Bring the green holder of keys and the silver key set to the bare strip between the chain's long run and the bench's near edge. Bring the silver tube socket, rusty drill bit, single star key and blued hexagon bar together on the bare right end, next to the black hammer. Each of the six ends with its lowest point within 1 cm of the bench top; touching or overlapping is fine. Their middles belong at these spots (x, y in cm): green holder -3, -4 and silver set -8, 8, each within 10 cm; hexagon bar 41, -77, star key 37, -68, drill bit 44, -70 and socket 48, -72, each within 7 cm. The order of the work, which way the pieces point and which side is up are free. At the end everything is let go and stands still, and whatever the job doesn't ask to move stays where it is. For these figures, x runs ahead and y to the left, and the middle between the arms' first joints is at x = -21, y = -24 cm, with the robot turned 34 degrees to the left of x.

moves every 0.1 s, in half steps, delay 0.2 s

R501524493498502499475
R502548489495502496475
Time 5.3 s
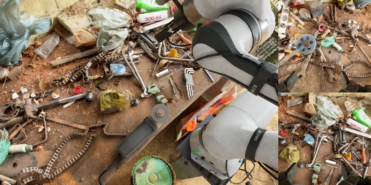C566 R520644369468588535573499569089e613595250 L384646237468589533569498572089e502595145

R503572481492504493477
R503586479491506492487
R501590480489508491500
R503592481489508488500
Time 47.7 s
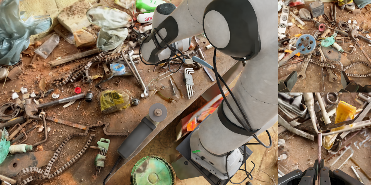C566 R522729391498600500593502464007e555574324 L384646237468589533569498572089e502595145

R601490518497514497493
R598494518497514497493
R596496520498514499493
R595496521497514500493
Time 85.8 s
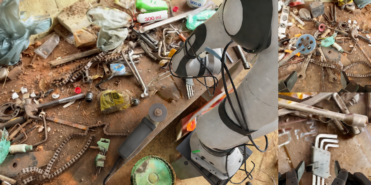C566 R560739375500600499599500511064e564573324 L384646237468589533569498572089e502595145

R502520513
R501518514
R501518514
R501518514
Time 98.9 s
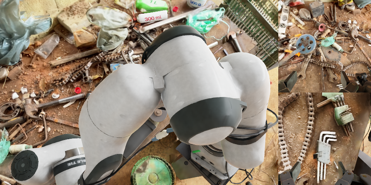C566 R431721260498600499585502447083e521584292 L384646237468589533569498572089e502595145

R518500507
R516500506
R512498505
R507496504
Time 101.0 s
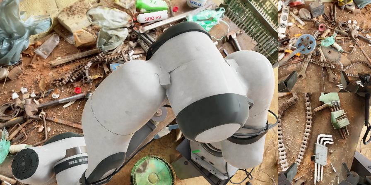C566 R434720261500600499585500448089e523582293 L384646237468589533569498572089e502595145

done
